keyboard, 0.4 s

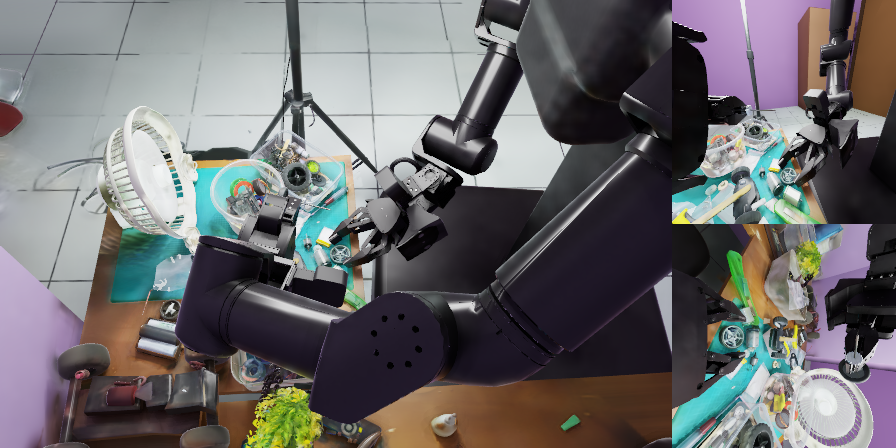R 14 869 482, -82 41 -41, -45 1 89, 48. L -71 707 479, 26 31 92, -11 95 -29, 1. Camera 889, 0 85 53, 100 0 0

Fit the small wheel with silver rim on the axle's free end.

R> a1 f1 s1 L> x1
